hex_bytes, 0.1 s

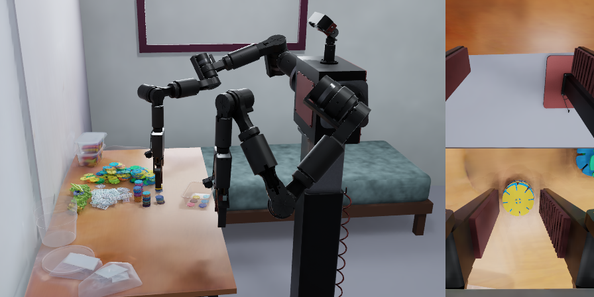R -258 817 1839, -3 100 -1, -1 1 100, 37. L -8 709 1324, -4 100 1, -10 -1 99, 86. Camera 855, 0 34 94, 100 0 0

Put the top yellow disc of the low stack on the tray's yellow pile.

8027F68038008008008DC800800800800800800000
